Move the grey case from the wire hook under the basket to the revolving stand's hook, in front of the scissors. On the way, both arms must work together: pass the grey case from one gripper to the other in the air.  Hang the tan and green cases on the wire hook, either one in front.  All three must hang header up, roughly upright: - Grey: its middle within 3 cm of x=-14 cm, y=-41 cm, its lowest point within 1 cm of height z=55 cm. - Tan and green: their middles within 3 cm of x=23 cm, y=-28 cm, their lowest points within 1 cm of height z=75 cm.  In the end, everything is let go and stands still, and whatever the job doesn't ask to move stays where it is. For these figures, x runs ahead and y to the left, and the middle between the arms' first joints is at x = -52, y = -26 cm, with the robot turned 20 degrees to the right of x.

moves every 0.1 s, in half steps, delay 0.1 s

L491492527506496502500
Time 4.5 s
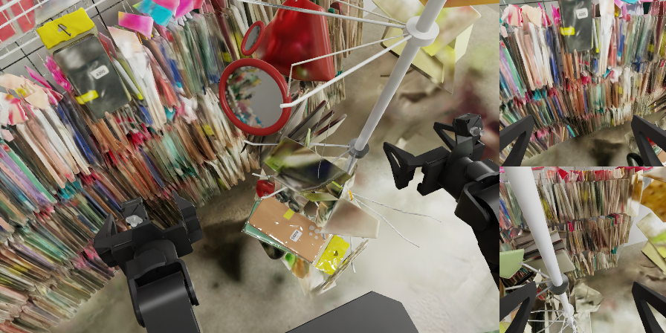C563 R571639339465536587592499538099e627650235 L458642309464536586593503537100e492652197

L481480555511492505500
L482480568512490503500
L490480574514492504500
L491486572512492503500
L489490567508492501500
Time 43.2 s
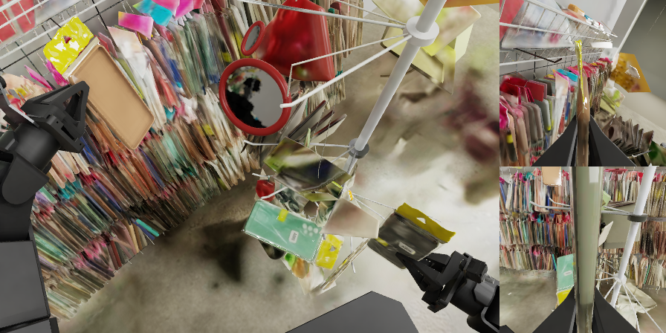C563 R568668296423513563563501577010e657629218 L439612346537506593587464467010e436616227

L506500511
L506500511
L506500511
L506500511
L505498509
L502496505
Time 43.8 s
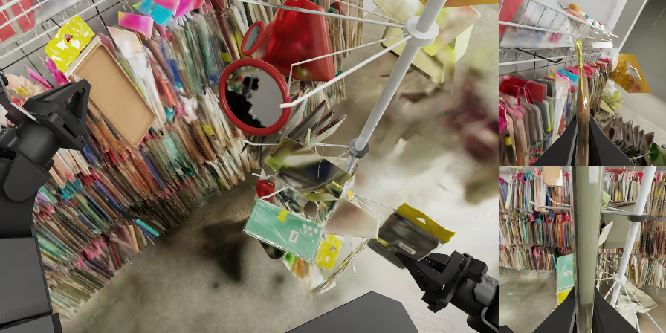C563 R568668296423513563563501577010e657629218 L440613347537506593587463467010e437616228

hold
hold
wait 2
L504506506
L507512509
L509514510
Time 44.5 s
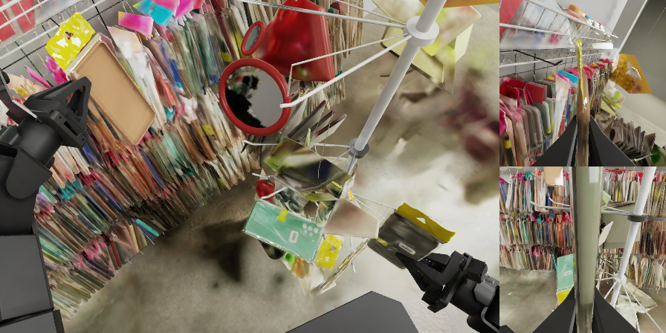C563 R568668296423513563563501577010e657629218 L440613348537506593587464467010e437616229

L501512509
L492506509
L491502507
L493504506
L494508508
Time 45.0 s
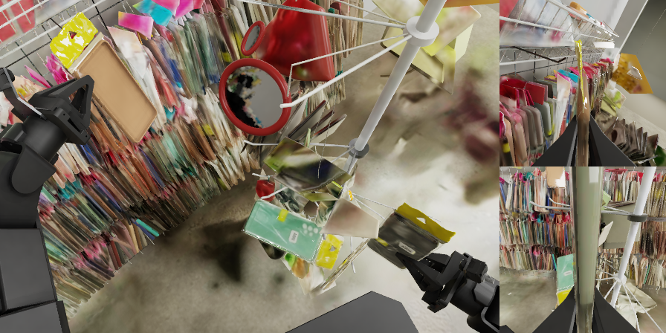C563 R568668296423513563563501577010e657629218 L440614350537505593587464467010e438615231

L495508507
L495502502
hold
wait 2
L495504502
L491506505
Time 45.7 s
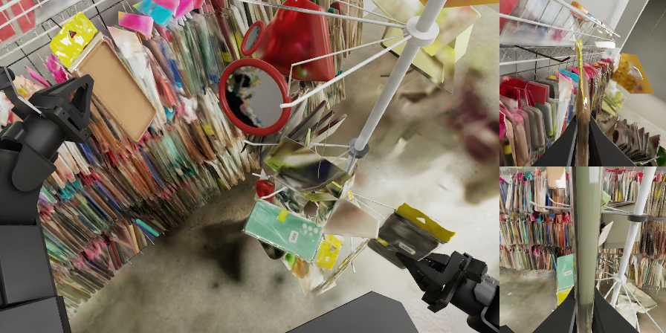C563 R568668296423513563563501577010e657629218 L439615351538505593587464467010e438615233

L491506507
L492504508
L494506508
L491508511
L491510511
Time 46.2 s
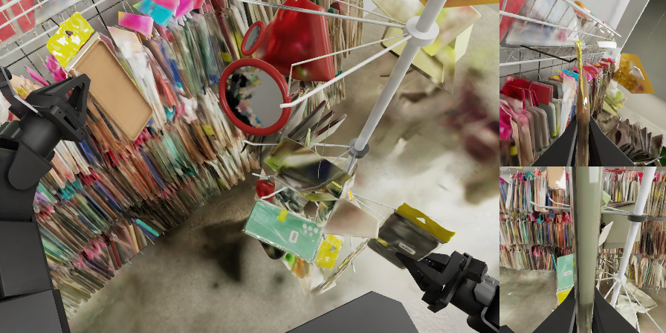C563 R568668296423513563563501577010e657629218 L437616352538505593587464467010e437614235

L494510508
L495510507
L494510508
L497506507
L494506508502500501491
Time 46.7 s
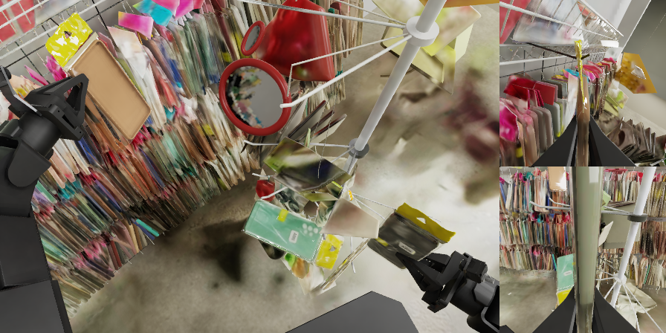C563 R568668296423513563563501577010e657629218 L435618354537506593587464467010e438612238

L494506508503500503491
L489510511501498503491
L492506509505500504491
L491508511505500504491
L491508511503498503491
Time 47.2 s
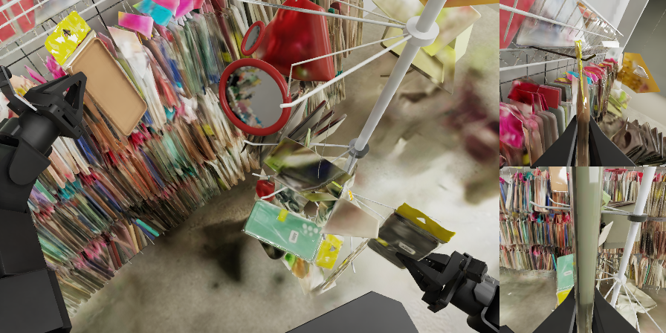C563 R568668296423513563563501577010e657629218 L434619356538503593588469465010e438610241

L489508511503498503491
L492510509505500504491
L489510511
L489508511503500503491
L490508509504500506491
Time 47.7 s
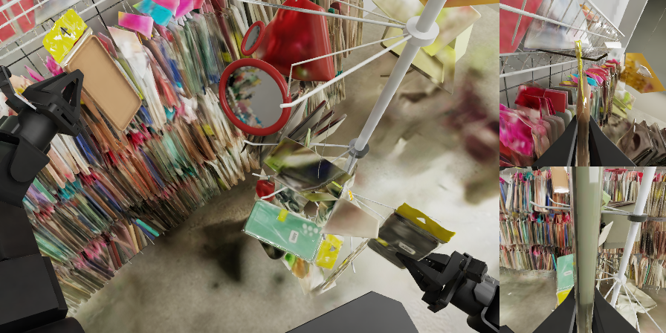C563 R568668296423513563563501577010e657629218 L431620358537501593590474464010e437606245

L489508511503498503491
L492508509503498503491
L491510511503500503491
L492510509503500503491
L490506509
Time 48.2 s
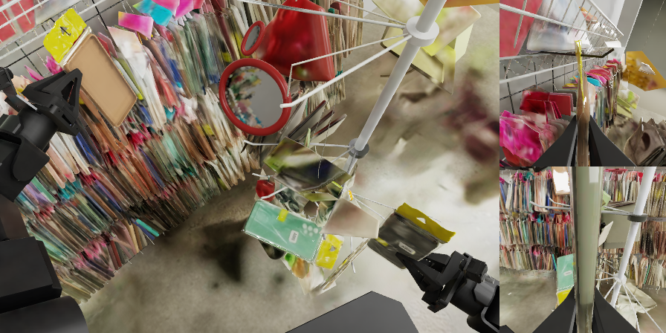C563 R568668296423513563563501577010e657629218 L430621361538498593591480463010e437601250

L496508500
L501508498
L503506499
L503504499
L503506499
L503504499
L503504499
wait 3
L500502500502500501536
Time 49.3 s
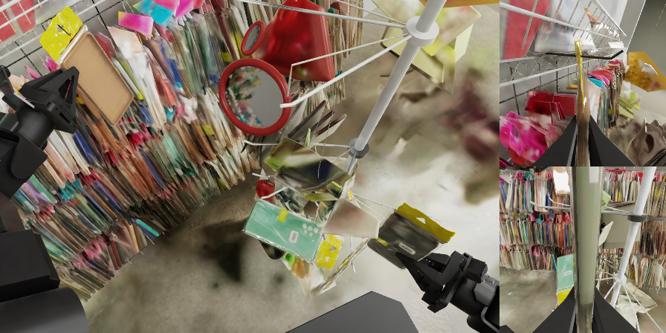C563 R568668296423513563563501577010e657629218 L428622361537498593591480464010e438599252

L500502500502500501536
L502504501497500501528
L500500500498500499508
L498496499
hold
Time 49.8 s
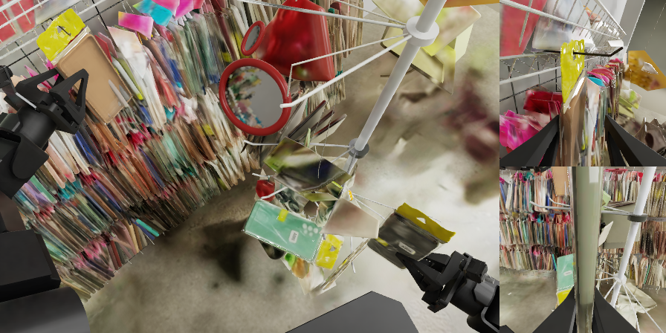C563 R568668296423513563563501577010e657629218 L429622361537498593591480463044e438599252

hold
L492502483
L487502469
L491500444
L480500424503498503500
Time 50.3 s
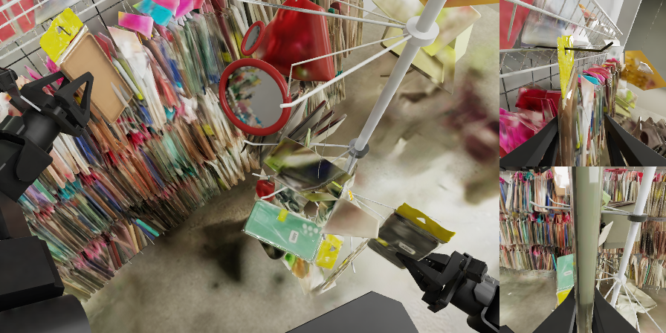C563 R568668296423513563563501577010e657629218 L431623359539498592590478462044e437602249

L494506417507498509493
L511510427510500513493
L526508437509504515500
L523514440508502517491
L520514437510502517491
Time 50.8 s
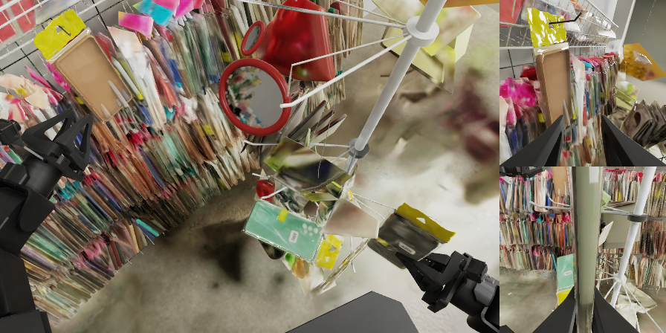C563 R568668296423513563563501577010e657629218 L432630343537498593592486463035e435613229

L520522432508500517500
L510510456504500510500
L519510460507502514500
L523512460513500521500
L531524448509502519500
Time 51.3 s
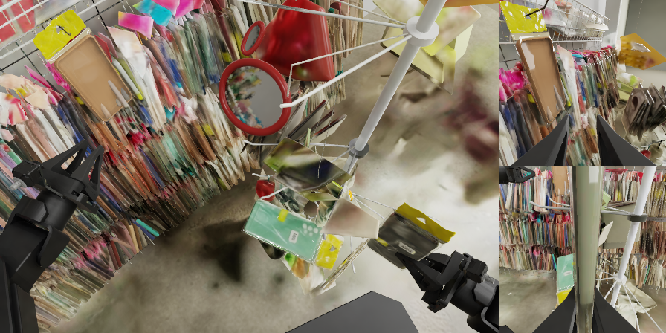C563 R568668296423513563563501577010e657629218 L438636332537496593593501463028e436618216

L534540445508502523500
L534528451512500527500
L536520456512500523500e516518452
L537524455510502522500e518518453
L536526456514500523500
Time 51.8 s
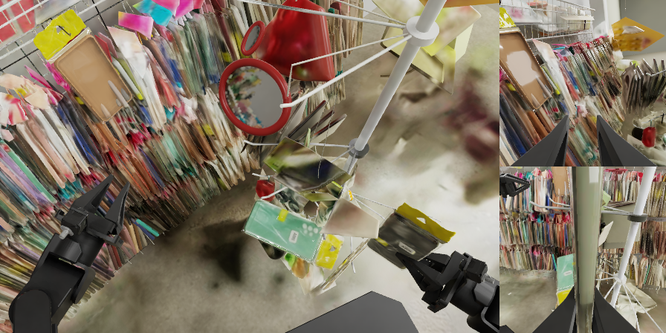C563 R568668296423513563563501577010e657629218 L447646320538497593590524464028e439623204

L538524462510502522500
L543530460509502521500
L546530459514502523500
L548532459510502517500
L554540460507502518500
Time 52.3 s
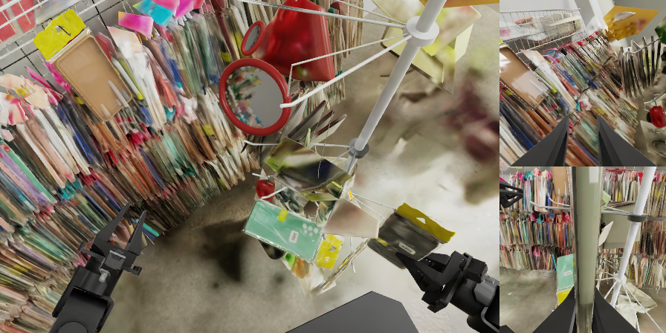C563 R568668296423513563563501577010e657629218 L453654310537495593583547469028e444626195

L557538459512504523500
L554536460510504517500
L553540462508502517500
L556536461510502522500
L557536463507502518500
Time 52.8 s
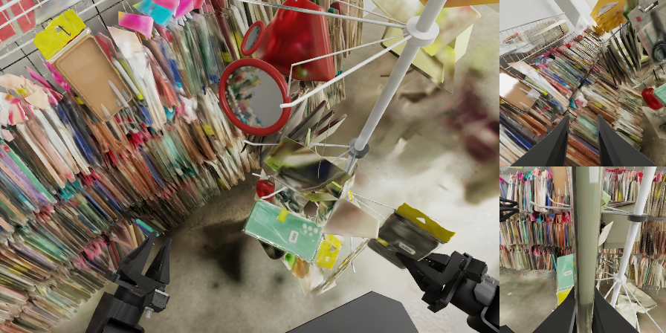C563 R568668296423513563563501577010e657629218 L464664301538495592570567475028e450630188

L561536463506504516500
L562534466510504517500
L565538464510502517500
L543530475503500508500
L541534474501500509500
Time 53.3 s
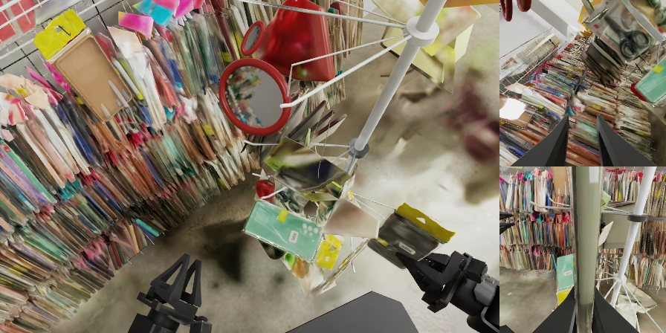C563 R568668296423513563563501577010e657629218 L476671294540493591557580482028e457634183

L543536470507500518500
L559548462506500518500
L545542471499500508500
L538538471501500509500
L538536471507500520500
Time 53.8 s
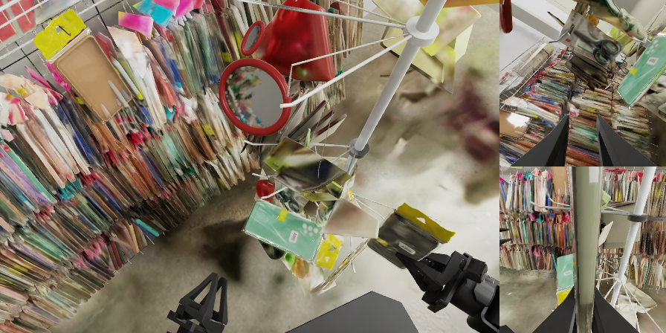C563 R568668296423513563563501577010e657629218 L488679286541493591544589487028e465638180

L556548465506500518500
L544540469501500509500
L540542471501498509500
L544538473507500520500
L558550470504498517500
